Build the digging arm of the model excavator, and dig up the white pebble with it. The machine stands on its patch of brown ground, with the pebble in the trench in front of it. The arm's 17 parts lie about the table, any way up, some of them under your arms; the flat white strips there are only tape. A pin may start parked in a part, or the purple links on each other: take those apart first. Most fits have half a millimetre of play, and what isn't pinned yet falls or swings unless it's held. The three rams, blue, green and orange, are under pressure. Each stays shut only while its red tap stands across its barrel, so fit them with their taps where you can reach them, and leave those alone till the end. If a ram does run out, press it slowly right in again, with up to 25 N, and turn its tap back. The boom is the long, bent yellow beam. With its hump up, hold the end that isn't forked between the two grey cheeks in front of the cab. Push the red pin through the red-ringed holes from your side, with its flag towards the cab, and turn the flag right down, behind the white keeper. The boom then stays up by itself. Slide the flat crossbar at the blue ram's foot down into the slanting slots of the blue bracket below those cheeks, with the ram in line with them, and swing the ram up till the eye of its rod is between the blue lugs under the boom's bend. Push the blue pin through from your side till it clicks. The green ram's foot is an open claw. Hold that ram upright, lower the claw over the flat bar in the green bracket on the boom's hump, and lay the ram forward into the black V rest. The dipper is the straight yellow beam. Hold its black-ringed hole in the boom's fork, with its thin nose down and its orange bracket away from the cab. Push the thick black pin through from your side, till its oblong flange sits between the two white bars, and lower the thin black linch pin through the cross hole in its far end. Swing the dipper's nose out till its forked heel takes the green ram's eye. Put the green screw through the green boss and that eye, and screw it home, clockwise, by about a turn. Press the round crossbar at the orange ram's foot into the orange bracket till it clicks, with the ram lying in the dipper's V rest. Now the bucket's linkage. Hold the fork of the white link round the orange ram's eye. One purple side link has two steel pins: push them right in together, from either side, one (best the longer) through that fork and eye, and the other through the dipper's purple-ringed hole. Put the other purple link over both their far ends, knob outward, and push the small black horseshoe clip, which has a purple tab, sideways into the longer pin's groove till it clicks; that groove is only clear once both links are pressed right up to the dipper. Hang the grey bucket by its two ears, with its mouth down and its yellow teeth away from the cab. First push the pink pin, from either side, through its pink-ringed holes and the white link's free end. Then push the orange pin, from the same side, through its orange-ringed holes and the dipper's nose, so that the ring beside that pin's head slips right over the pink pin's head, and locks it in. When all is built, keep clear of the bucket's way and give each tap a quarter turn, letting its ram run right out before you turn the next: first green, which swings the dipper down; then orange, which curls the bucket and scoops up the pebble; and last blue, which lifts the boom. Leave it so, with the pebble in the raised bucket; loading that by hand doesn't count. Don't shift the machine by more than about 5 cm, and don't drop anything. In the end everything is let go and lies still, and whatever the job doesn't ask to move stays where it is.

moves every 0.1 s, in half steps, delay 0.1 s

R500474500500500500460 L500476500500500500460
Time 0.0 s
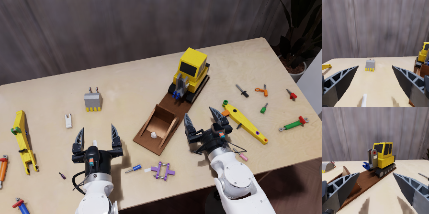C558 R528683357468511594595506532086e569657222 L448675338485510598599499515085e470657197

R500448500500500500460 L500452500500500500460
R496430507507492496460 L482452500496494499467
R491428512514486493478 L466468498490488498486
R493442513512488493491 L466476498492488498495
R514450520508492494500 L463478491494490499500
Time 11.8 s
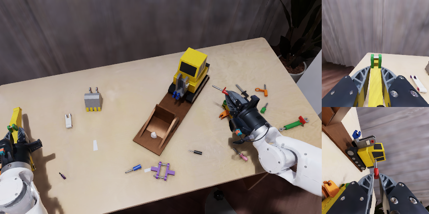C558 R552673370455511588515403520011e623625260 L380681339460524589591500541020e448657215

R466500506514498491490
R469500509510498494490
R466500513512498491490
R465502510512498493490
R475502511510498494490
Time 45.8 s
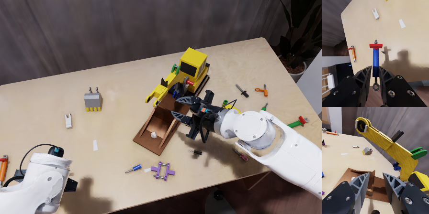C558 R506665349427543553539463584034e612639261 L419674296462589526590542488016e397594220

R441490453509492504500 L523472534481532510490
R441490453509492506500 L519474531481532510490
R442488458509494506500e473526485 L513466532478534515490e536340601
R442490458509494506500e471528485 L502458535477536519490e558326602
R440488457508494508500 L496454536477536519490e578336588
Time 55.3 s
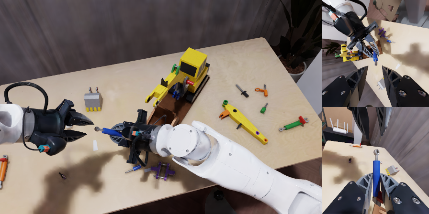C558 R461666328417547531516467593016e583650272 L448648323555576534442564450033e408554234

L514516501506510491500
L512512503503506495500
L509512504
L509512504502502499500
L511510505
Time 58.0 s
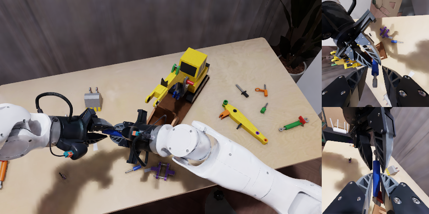C558 R461666328417547531516467593016e583650272 L459660327561571534442570459026e408563245

L502500500500500500481
L500502500500500500485
L500502500500500500485
L500500500500500500485
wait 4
R500498500500500500514
R500498500500500500514
R500500500500500500511
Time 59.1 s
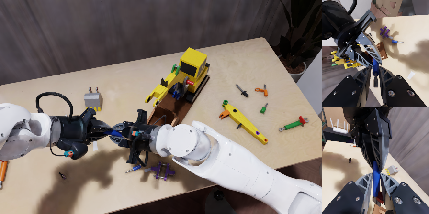C558 R461666328417546530516467593022e583650272 L459660327561571535442570459016e408563245

hold
hold
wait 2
R522490493
R542480485
R554476488502500499500
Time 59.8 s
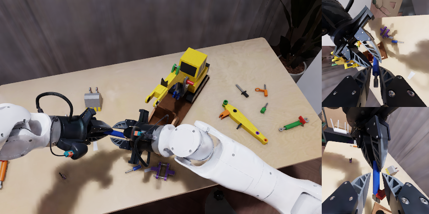C558 R463664327417546530516467593028e585650271 L459660327561571535442570459016e408563245

R556476491505498497500
R561486502508492492500
R563496511511486488500
R556516513504480484500
R550536508494476482500
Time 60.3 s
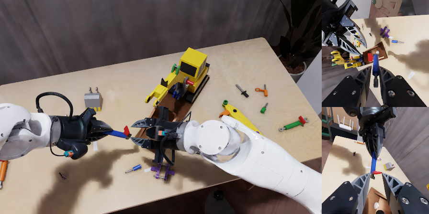C558 R479662326418552523502462592028e599643272 L459660327561571535442570459016e408563245

R536552504486476482500
R524560495481478483500
R515562489479480485500
R510564484477480486500
R506564483478484487500
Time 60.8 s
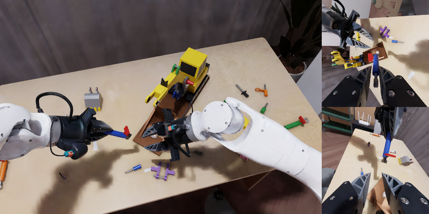C558 R485675323423564499479477595028e600638279 L459660327561571535442570459016e408563245

R504560484480488487500
R503536488487492493500
R502530490491494494500
R503534488492494492500
R503534488492494492500
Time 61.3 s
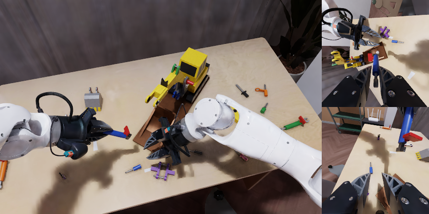C558 R486687320429569482469493595028e595638283 L459660327561571535442570459016e408563245

R502526492493496494500
R501514496
R499512496499498498500
R497514495
R495514495499498498500
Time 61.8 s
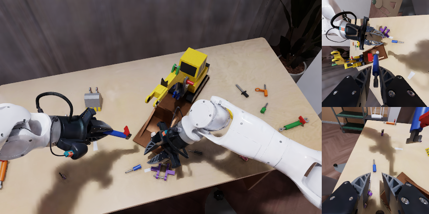C558 R486692318432570478466498594028e592638284 L459660327561571535442570459016e408563245

R497514495
R497514495499500498500
R497516495499500498500
R499510498
R500504500
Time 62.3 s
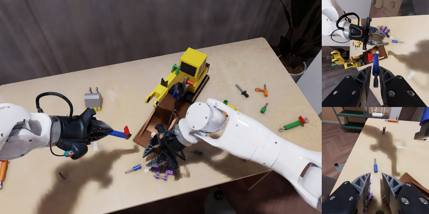C558 R485695317434571476466499594028e590639284 L459660327561571535442570459016e408563245

hold
hold
R493508496501496496500
R485516494502494492500
R479520493502494490500
R477522493503494488500
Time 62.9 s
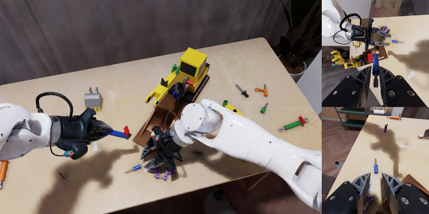C558 R483697316437574475463499593028e588639285 L459660327561571535442570459016e408563245

R480522491501496494500
R481522492
R487520495
R489516493
R495510497
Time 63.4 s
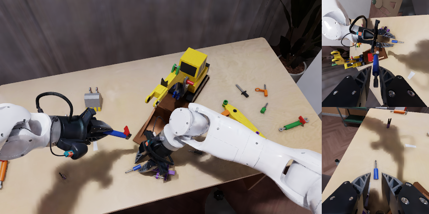C558 R478702315440576475461500592028e582640287 L459660327561571535442570459016e408563245

R500506498
R500502498500500498472
R500502498500500498472
R500500498500500500486
R500500498500500500490
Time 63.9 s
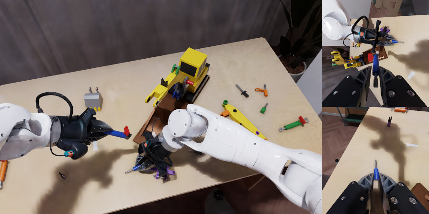C558 R477703314441576475461500592011e581641287 L459660327561571535442570459016e408563245

R500500500500500500490
R500500500500500500490
R500482500
R500464500
R501450502
R501446502
R500466502
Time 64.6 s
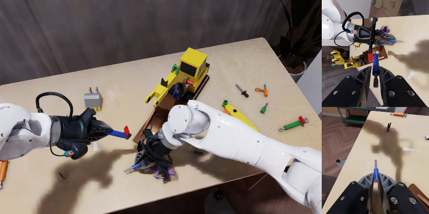C558 R478696314441577475461500592011e582639288 L459660327561571535442570459016e408563245

R500488502
hold
hold
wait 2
R517488516496506501490 L511498513508504502490
R532478530494512501490 L523496524516506504490
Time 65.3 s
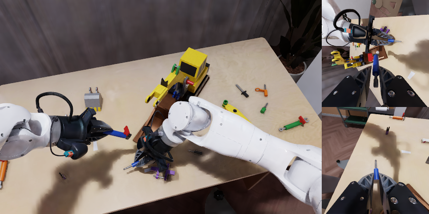C558 R478693314440576475461500592011e584638288 L459660328561571535441570460016e408563246

R542474539494516499490 L532494528521508505490
R543472535494518501490 L535496525523512506490
R547472536494520501490 L536496521527514506490
R548474534492520500490 L534498520531512509490
R546474533489522502490 L536498515531512509490
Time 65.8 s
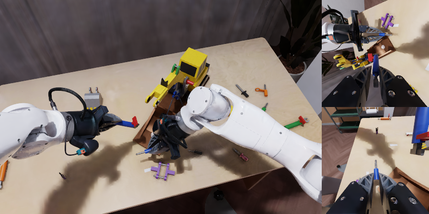C558 R489686323437575479476507597011e592636287 L466659336560566546433572482016e409564249

R548474532489524502490 L536498513531512509490
R550474532489524502490 L536500515530512511490e498518510
R549474534489524504490 L536502513530512511490e499520512
R549474534489524504490 L532502514530510511490
R549474534489524504490 L532506512528510513490
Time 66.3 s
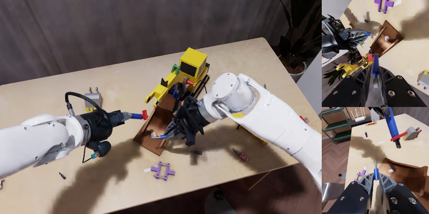C558 R502678332431571485497518598011e600634284 L473659341558557559425565511016e409568252

R547474536487526503490 L534506512530510513490
R547474536487526503490 L534508512529510515490
R547474538486528505490 L534512512527510515490
R549474538485528505490 L536512515529510515490
R546474542483528504490 L533514516529508517490
